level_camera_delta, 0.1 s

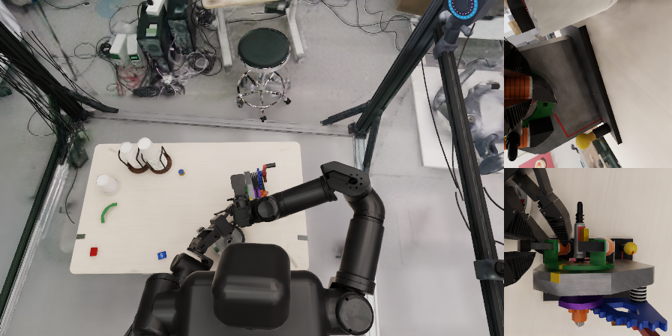R -39 1145 288, -4 97 25, 98 -1 18, 12. L -51 1218 320, 67 26 70, -55 -46 70, 25. Camera 1288, -1 93 38, 100 1 0

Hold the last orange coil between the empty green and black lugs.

R500502502500500500488 L500500500500500500497
